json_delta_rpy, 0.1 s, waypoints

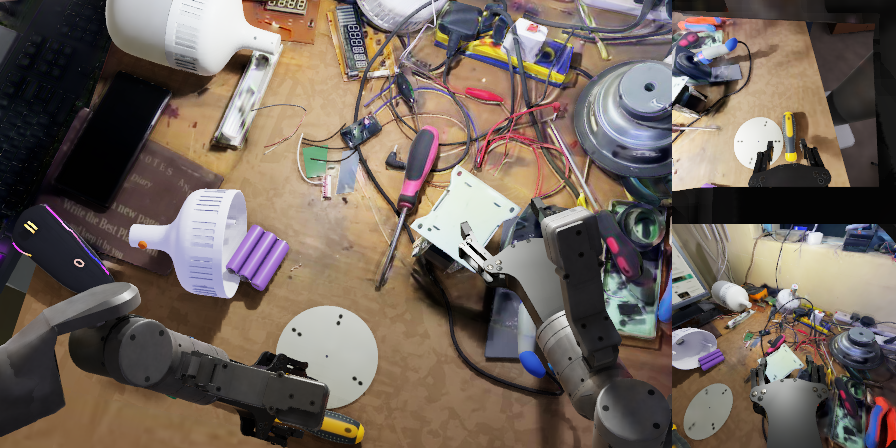R 423 -116 172, 82 37 -44, 42 -91 2, 72. L 219 78 73, -10 -60 -79, -99 16 0, 49. Camera 166 33 1009, 27 3 -96, 10 -99 0

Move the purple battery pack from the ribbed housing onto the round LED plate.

{"right": {"position": {"x": -15.0, "y": 48.7, "z": -10.0}, "rotation": {"roll": -1.8, "pitch": 4.2, "yaw": 6.7}}, "left": {"position": {"x": 16.9, "y": 31.9, "z": 30.0}, "rotation": {"roll": -0.2, "pitch": 0.0, "yaw": -1.3}, "grip": 0.69}}
